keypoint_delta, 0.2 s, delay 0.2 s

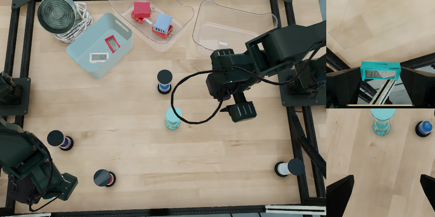R 157 737 246, -33 94 -8, -26 -1 96, 79. L -322 835 12, -16 92 -37, 92 0 -40, 62. Camera 909, 1 96 27, 100 -1 0

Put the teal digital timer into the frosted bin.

R500500500502500495499500504 L518495509468502518542501480
